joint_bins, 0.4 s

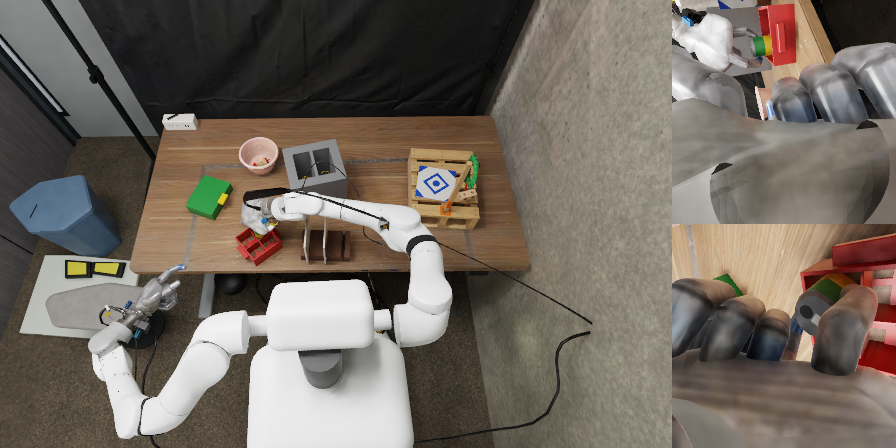R joints 7 -11 -88 -80 -55 16 26, 486 228 81, 25 -11 -96, -47 -88 -2, 45, tips -50 -143 220, -54 -209 221, -19 -163 137, 1 -167 131, 22 -172 125. L joints 98 37 -33 -75 -46 -11 -62, 272 461 130, 23 -97 7, 75 13 -65, 90, tips -54 116 214, -57 224 215, -11 152 136, 10 155 132, 31 158 127. Camera -188 -30 1350, 46 -1 -89, -4 -100 -1

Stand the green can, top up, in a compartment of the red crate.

128 128 128 128 128 127 129 162 126 134 128 127 126 128 128 128 128 128 128 128 128 128 128 128 128 128 128 128 128 128 241 128 128 128 128 128 128 128 128 128 128 128 128 128 128 128
